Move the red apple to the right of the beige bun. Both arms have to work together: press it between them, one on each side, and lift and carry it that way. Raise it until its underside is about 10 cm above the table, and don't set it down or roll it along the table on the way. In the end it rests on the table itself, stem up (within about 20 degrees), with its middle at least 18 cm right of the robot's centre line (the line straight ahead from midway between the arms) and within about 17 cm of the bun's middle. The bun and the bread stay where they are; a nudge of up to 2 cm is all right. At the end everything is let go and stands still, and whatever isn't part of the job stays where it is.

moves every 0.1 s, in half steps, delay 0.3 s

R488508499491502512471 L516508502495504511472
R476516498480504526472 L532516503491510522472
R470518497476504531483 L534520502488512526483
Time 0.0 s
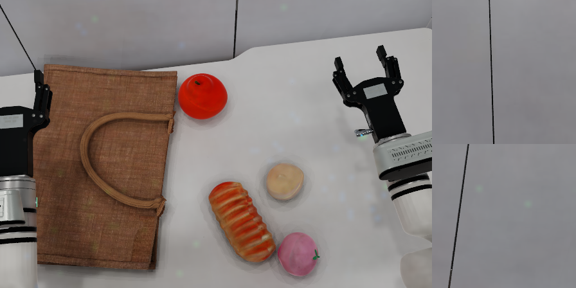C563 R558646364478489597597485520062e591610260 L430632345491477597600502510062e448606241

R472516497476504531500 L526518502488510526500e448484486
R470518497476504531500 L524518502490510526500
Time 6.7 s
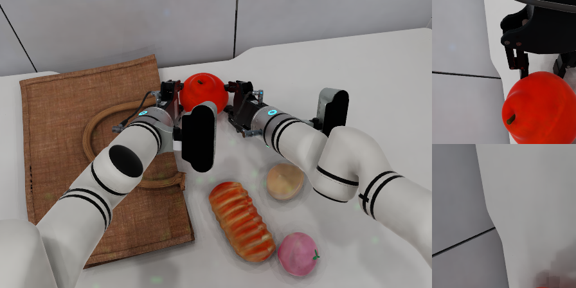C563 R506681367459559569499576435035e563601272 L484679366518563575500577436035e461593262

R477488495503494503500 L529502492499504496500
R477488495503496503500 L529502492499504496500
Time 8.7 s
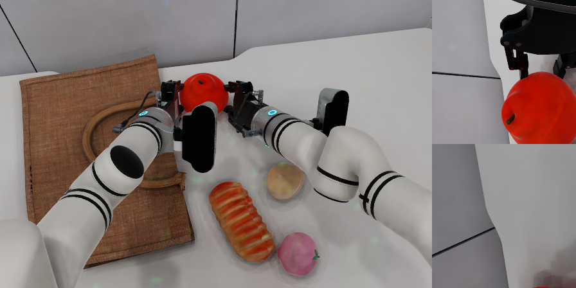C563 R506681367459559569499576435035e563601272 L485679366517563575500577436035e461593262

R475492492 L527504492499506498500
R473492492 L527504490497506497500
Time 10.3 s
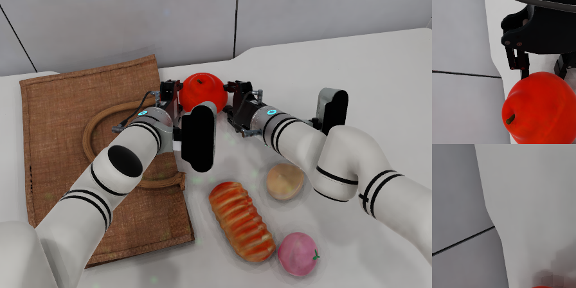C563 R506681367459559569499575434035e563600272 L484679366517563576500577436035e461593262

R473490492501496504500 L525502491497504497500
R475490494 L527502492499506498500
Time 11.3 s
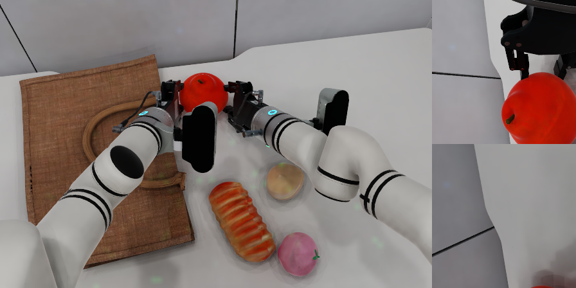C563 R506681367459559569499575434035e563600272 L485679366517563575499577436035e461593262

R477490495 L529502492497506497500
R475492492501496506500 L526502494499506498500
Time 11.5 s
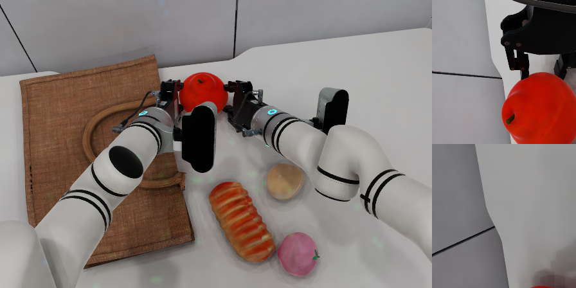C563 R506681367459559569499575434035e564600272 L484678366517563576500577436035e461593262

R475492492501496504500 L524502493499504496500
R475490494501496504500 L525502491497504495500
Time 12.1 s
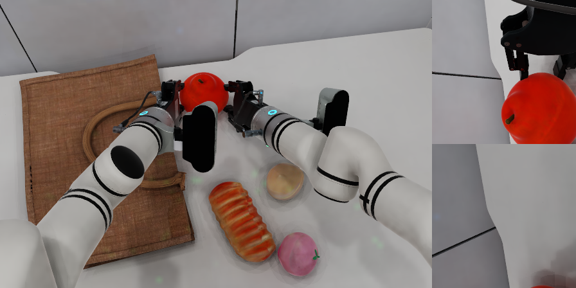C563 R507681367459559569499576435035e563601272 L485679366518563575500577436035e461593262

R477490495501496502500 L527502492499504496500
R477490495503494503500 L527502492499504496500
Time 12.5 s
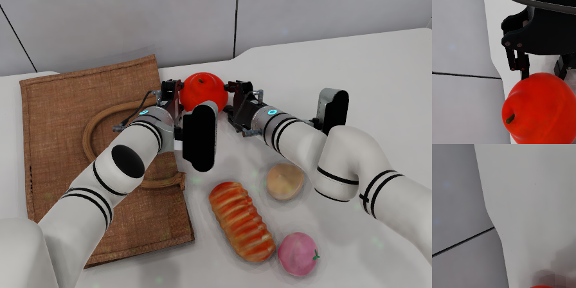C563 R506681367459559569499576434035e563600272 L485678366517563575500577436035e461592262

R475490494501494502500 L524502493497504495500
R475490494501496504500 L525504491497504495500
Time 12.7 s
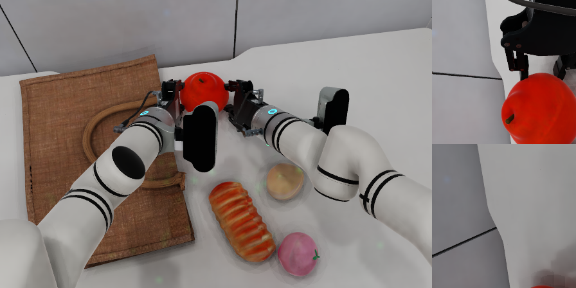C563 R507681367459559569499576435035e563601272 L485678366517563576500577436035e461593262

R477490495501494502500 L526502494499504498500
R477492495501496504500 L527502492
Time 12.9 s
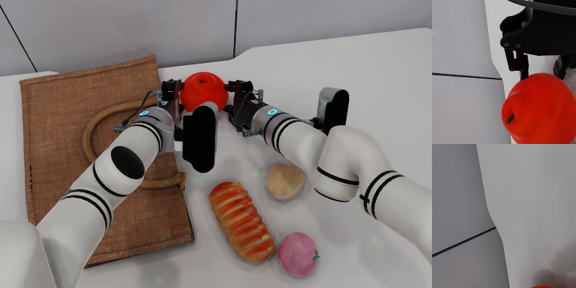C563 R506681367459559569499576435035e563601272 L485678366518563576499577436035e461593262

R479490495503496503500 L529502492499504496500
R477490493501496504500 L526502494497506495500
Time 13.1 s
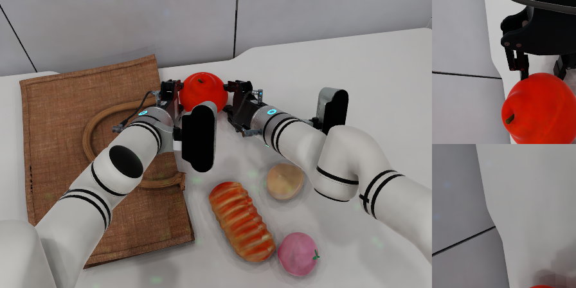C563 R506681367459559569499576435035e563600272 L484678366518563575500577436035e461593262

R475492492501496504500 L524504493497504497500
R477492495501494502500 L527502492
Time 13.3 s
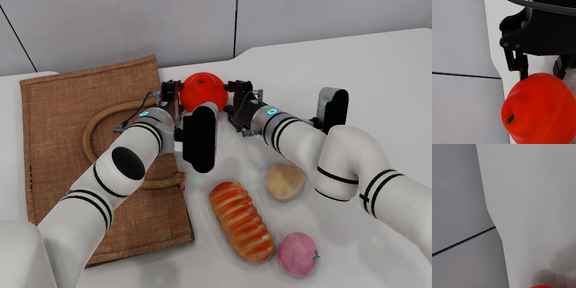C563 R506681367459559569499576435035e563600272 L485679366517563576500577436035e461593262

R477492495 L529502492499506498500
R477490495501496504500 L526500494499506496500
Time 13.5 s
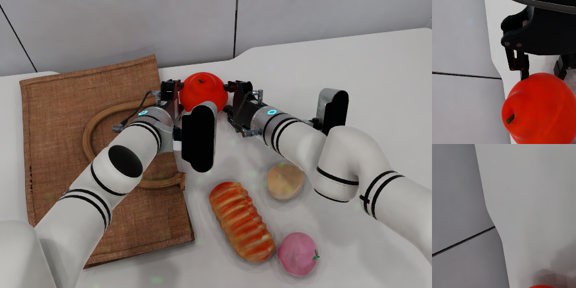C563 R506681367459559569499576435035e563601272 L485678366518563575500577436035e461593262

R477490495503494503500 L524502493499504496500
R477490495503496503500 L525504491
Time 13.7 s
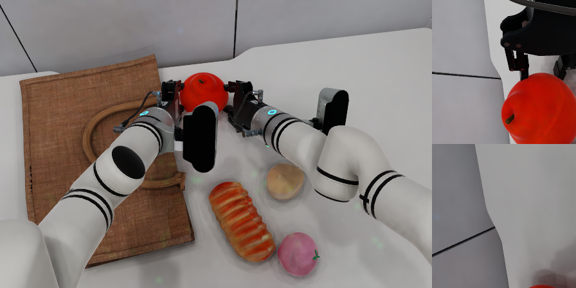C563 R506681367459559569499575434035e563600272 L485679366517563575499577436035e461593262

R477492493 L527504492497504497500
R475492492499496506500 L525504491497504497500
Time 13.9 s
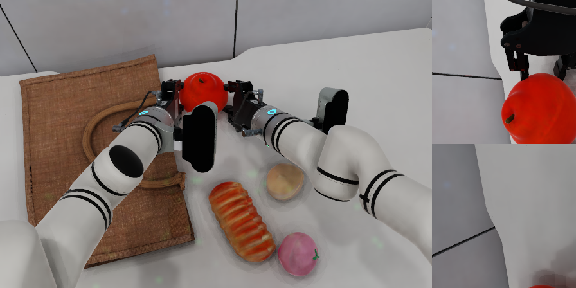C563 R506681367459559569499575434035e563600272 L485678366518563576499577436035e461593262

R477492493501496504500 L527502492499506498500
R479490495503494503500 L526500494499504496500
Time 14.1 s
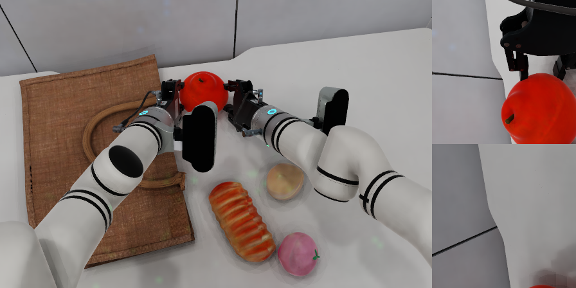C563 R506681367459559570499576435035e563601272 L485678366518563576500577436035e461593262

R477492495 L526502494499504496500
R475492492 L524502493
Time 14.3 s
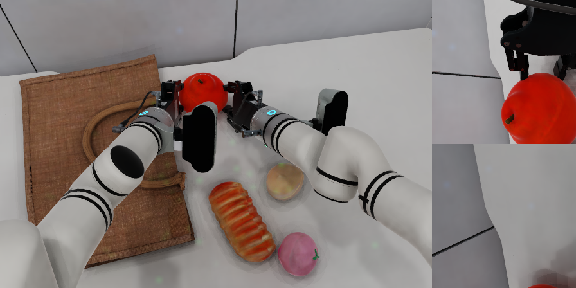C563 R506681367459559569499576435035e563601272 L485679366518563575499577436035e461593262

R475492492 L525504491497504497500
R475492492 L525504491497504497500
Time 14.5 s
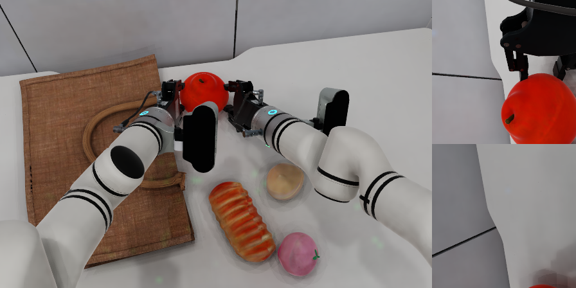C563 R506681367459559570499576435035e563601272 L485678366518563576500577436035e461593262

R477492493 L524502493499506498500
R477484495 L524496493499506496500
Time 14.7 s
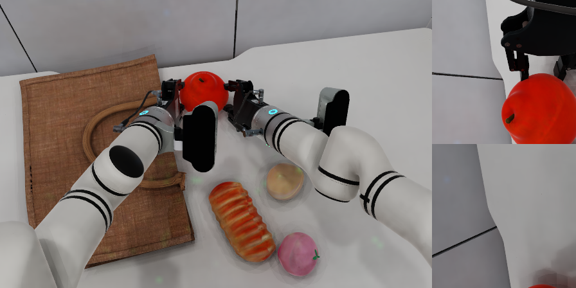C563 R506681367458559570499576435035e563601272 L485678366518563576500577436035e461593262

R477480495501494504500 L527490492497506493500
R479456493501494504500 L526468494498512491500
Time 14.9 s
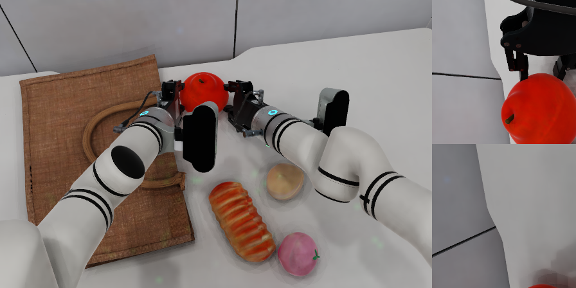C563 R506681367458559569499576435035e563601272 L485678366518563575499577436035e461593262

R479434493503496507500 L526446496498518491500
R484408482504496507500 L529422490496526489500
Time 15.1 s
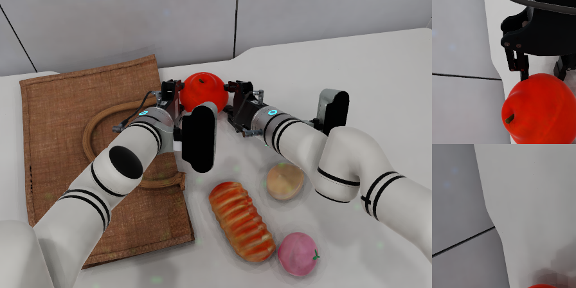C563 R506681367458559569498575434035e565601272 L485678366519563575500577436035e459592262

R492390473502498511500 L539404484495532486500
R508390459501498513500 L552406471495530488500
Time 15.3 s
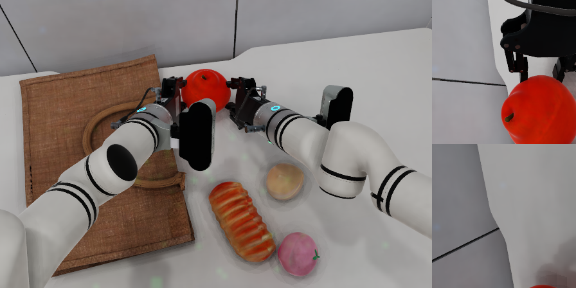C563 R507677367459559569497575434035e572601274 L486674365523563575499577436035e453588264

R520394449502500511500 L564412462495528488500
R506434464500500508500 L552446473497520493500
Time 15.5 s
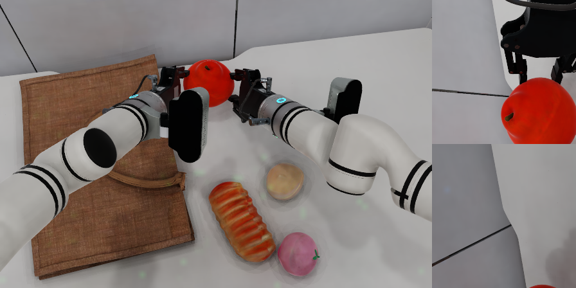C563 R509669366460559570495575434035e581600275 L488665365532562572496576435035e446582266

R481468483503496507500 L526482486499510498500
R476488490501494504500 L519500488499506498500
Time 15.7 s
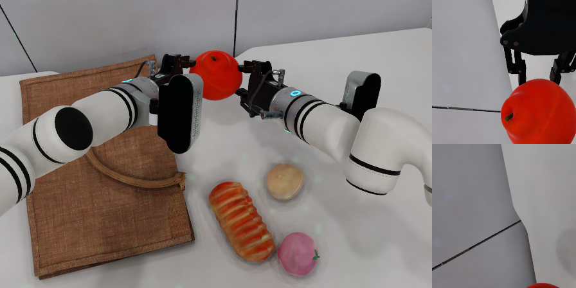C563 R513659362460558571492575434035e590600275 L492656363541562567493575435035e439576266

R476490490501494504500e500492508 L521502489
R475490492501494504500 L519504488
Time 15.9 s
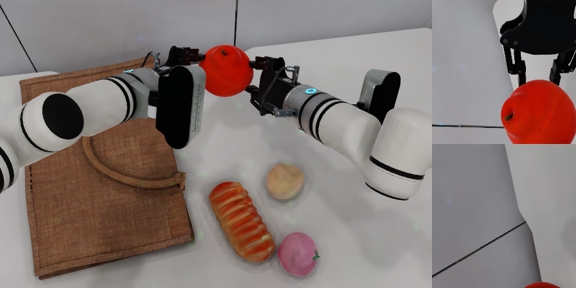C563 R516654360460557572490575435035e594599275 L495652361544561566491576435035e437573266

R475488492501494504500 L519502490
R475488492501494504500 L519502490
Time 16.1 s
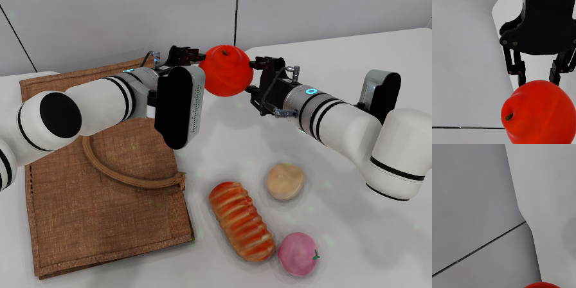C563 R516654360460557571490575434035e595599275 L495651361545561565491576435035e437573266

R475488492501494504500 L519502490
R490488479501498504500 L538502478497508497500
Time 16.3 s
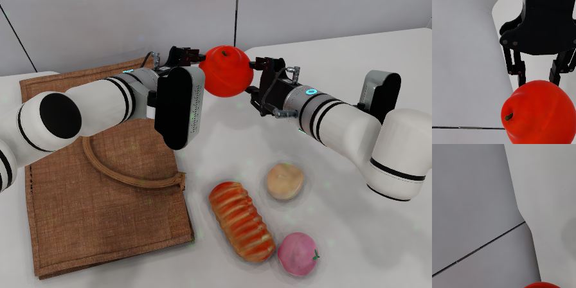C563 R516654360460557571490575434035e595598275 L495652361545561565491576435035e437573266

R508490467501500506500 L555504468495512497500
R525492455499502506500 L574502456495514497500
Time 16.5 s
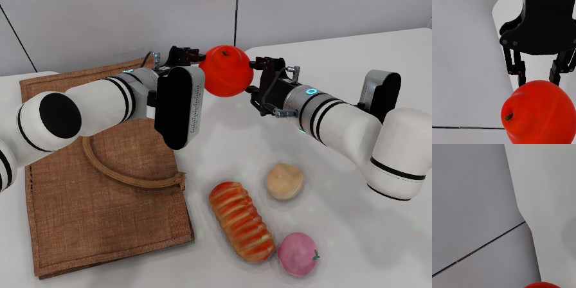C563 R516654360460557571490575434035e595598275 L495652361545561565491576435035e437573266

R532490450501502506500 L582500449497514495500
R522488460 L574496458499514496500
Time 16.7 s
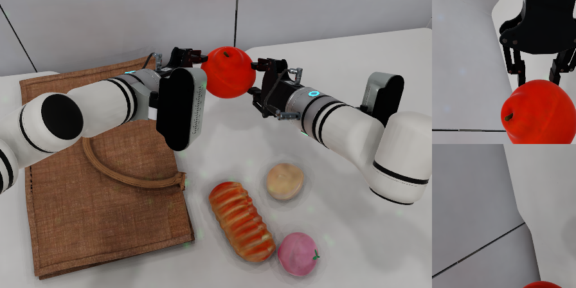C563 R516654359460557572490575435035e596598275 L496652361545561565491576435035e437573266

R522488458501498506500 L572500455497512497500
R529488453501500504500 L580500449497512497500
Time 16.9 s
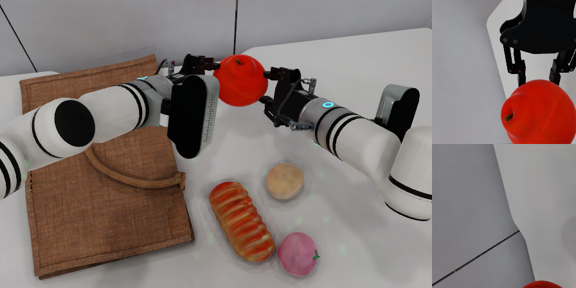C563 R523654354462558573488574434035e601600270 L502652357548561562489575435035e437572267

R533488454501500504500 L582496449497514495500
R531486454501500506500 L582496449497512495500
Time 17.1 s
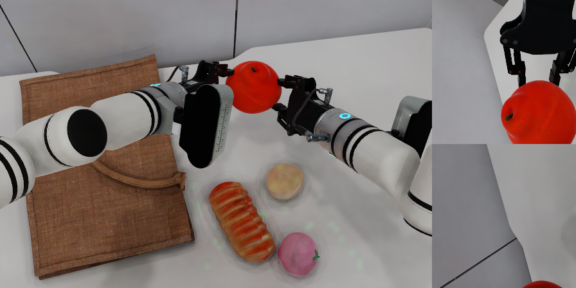C563 R528655351463557573486574435035e605602266 L507652353550561561487575435035e438570268

R534488451501500506500 L583500445495512497500
R533490454501500506500 L582496447497514497500
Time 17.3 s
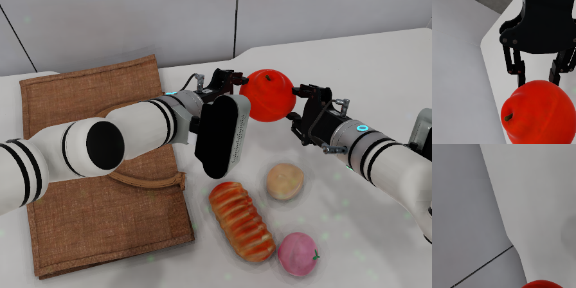C563 R533655347464557574485574435035e610602262 L513652350552561559486575435035e441568270

R533490454501500506500 L582496447497514495500
R536490453501500506500 L583500445497512495500
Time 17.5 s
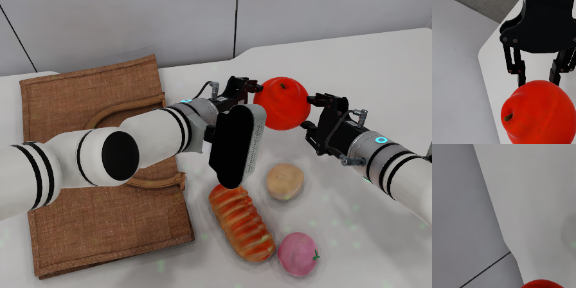C563 R539654342465557574484574435035e614602257 L518652346554561558485575435035e443566271

R533490454499500506500 L579500445497512497500
R531490454 L579500445495512497500
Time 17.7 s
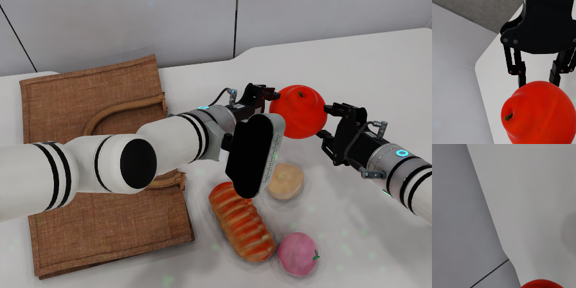C563 R545654338467557575482574435035e619601251 L524652342556561556483574435035e446564273

R534488452501500506500 L579500445495512497500
R531490454501500506500 L579500445495512497500
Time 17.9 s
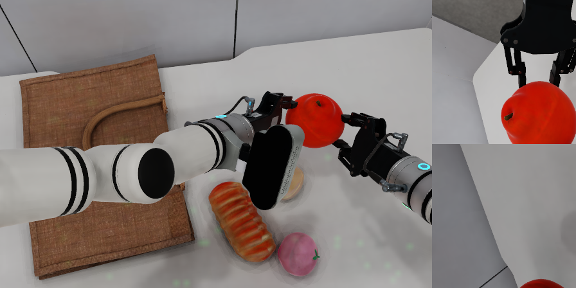C563 R551654334468558575481574435035e623600245 L530652339558561554481575436035e449564274

R529502455501500506500 L574512446495512495500
R531514456501500506500 L574524446497512495500
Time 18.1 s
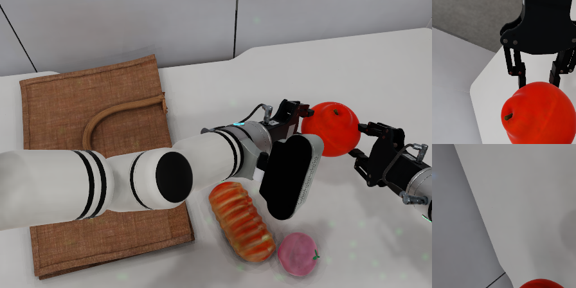C563 R556654330469558575480573435035e626598239 L536652335559561552480574436035e452564275

R524520460501500506500 L568530446497510497500
R508538473501500506500 L551546459495512497500
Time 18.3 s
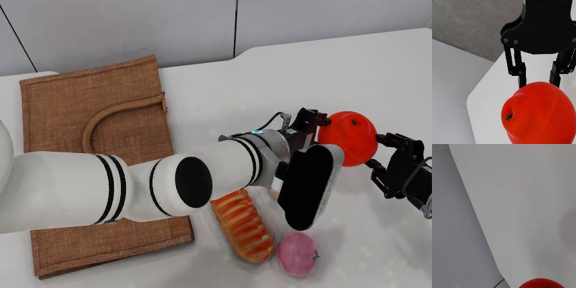C563 R562655326470558576478573436035e629595232 L542652331561561550479574436035e456564275

R494554482501502506500 L538562470495514497500
R483552486498502508500 L525564471495510497500
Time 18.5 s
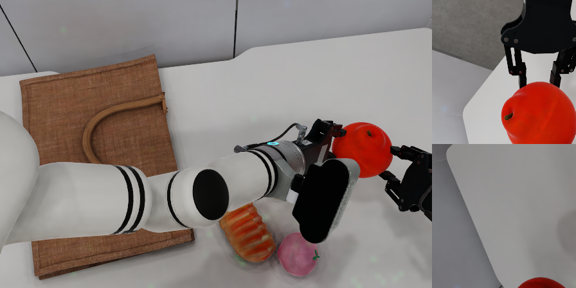C563 R567657322471558576477573436035e629594225 L548655328563561549478574436035e458568275

R478546491498500508500 L521558472495506497500
R476538496501496506500 L518550475495504497500
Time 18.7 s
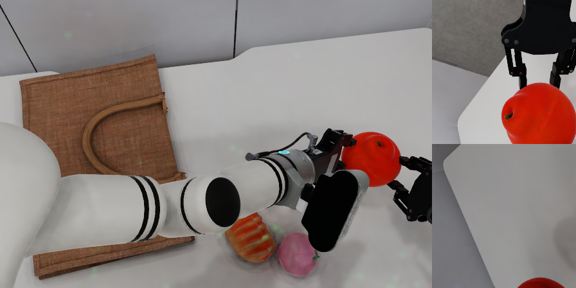C563 R570662320472557577477574437035e627595219 L551660326565561546476574437035e460573273

R474534496501496506500 L516546475494502499500
R476522498501496506500 L516534477
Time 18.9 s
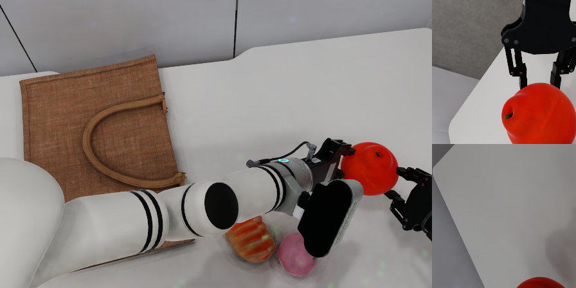C563 R571668319473558577475573437035e624598217 L552666326566561545474574438035e460581269

R478516499501498504500 L518524477
R478512499 L517522479497504497500
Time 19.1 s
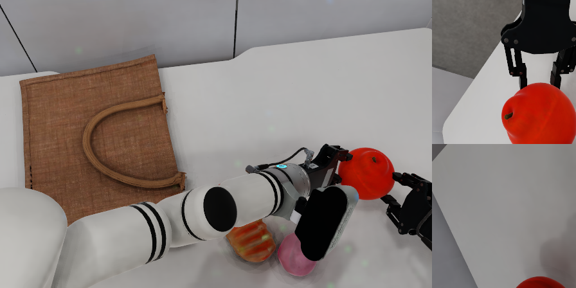C563 R571673318473558577475573436035e621600215 L552670326566561544474574437035e461587266

R478512499503496505500 L517520479497504497500
R478510499503496505500 L518518477495502497500
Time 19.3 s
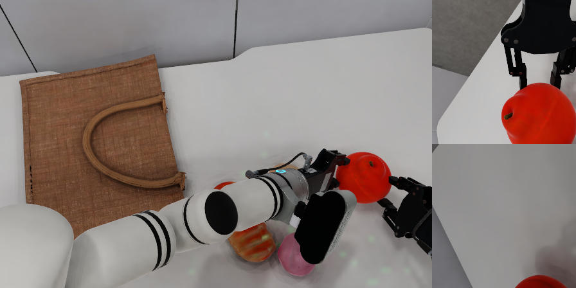C563 R571675318473558577475573436035e619602215 L552673326566561544474573437035e462591264

R480508499 L518516477497504497500
R482502500e497504503 L517508479497504497500
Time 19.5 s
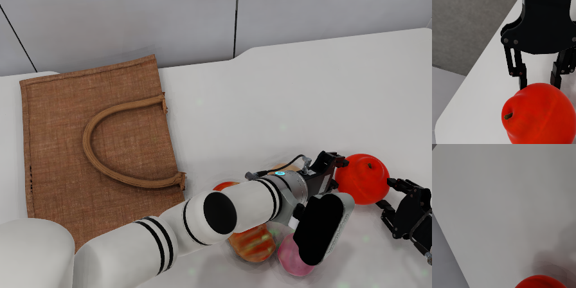C563 R570677318473558577475573437035e617603214 L552675326566561544474574437035e463593262

R482502500 L517510479495504497500
R482506500 L519512482
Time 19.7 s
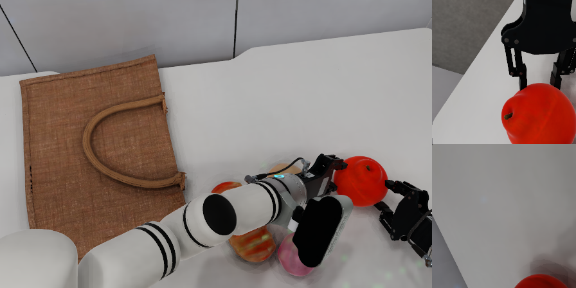C563 R570679318473557577475573437035e615604213 L552677325565561544474573437035e464595260

R482502500 L517510479
R480498499 L517504479
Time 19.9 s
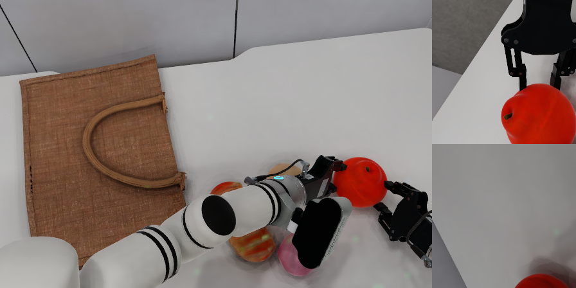C563 R570680318473557577474573437035e614605213 L552678325566561544474573437035e465596259

R480498497 L517502479
R482498498 L517502479
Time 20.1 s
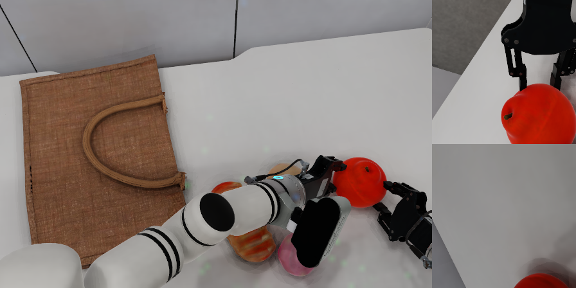C563 R570681318473557578474573437035e614605213 L552679326566561544475573437035e466597258

R482498498 L517502479
R482498498 L517502479
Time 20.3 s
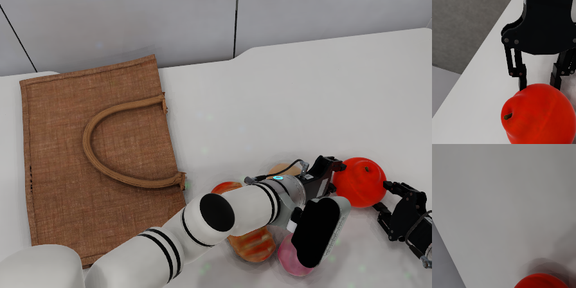C563 R570681319473557578474573437035e614605213 L552679326566561544475573437035e466597258

R482498498 L517502479
R482498498 L517502479
R486496497 L512498484499504498500
R492494498500498502500 L506496491498502500500
R499496498 L501494496
R502496500502500500500 L497494503502502500500
R507496496 L491494504
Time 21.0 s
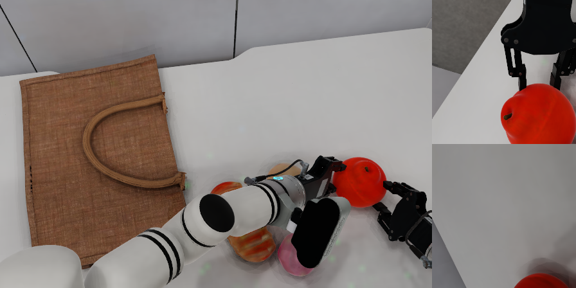C563 R570681318472557578474573437035e614605213 L552679325566561544475573436035e466597258

R512496491 L484494500
R511480478 L476478490
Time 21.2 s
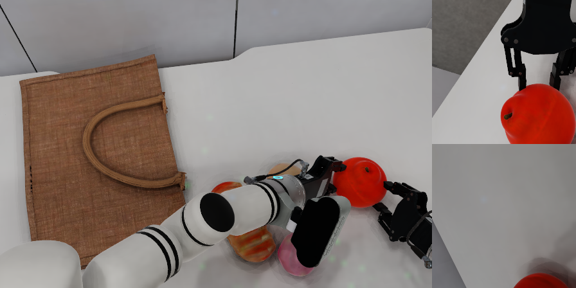C563 R570680318472557577474573437035e614605213 L552678325566561544474573437035e466597259

R509464469 L472462481
R506440450 L467430476
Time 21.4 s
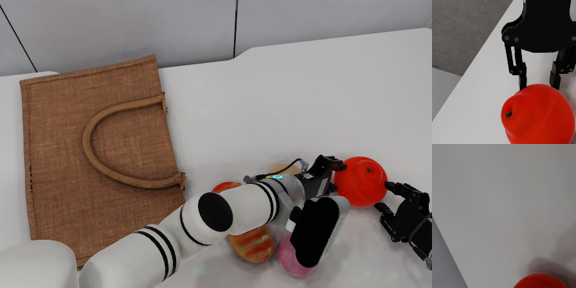C563 R571680318472556578474574437034e614604212 L551678325566561544474573437035e464596259

R504420437 L462408470
R503448460 L475434494
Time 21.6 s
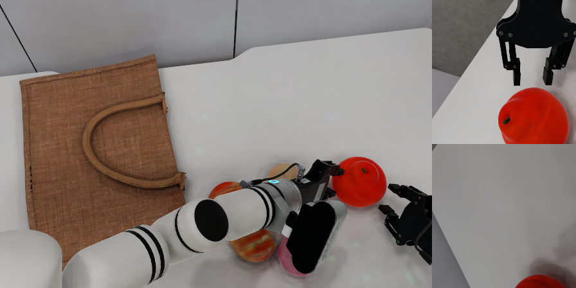C563 R572677315472556578474574438034e616602209 L550676322567561543475572436035e459592262

R503484486 L486472515
L495496505
